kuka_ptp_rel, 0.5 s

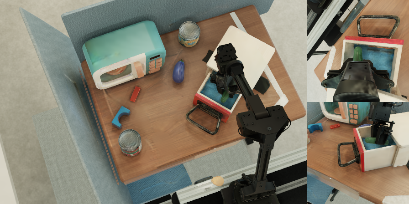R joints -5 24 5 -2 87 -142, 291 -36 84, -47 -3 -88, 62 70 -36, 20. Camera -16 285 1266, 28 -9 -96, -30 -95 0

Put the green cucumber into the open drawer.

PTP_REL {A1 -0.51, A2 1.45, A3 -0.07, A4 0.07, A5 -1.45, A6 -0.43}
GRIP(0.0)
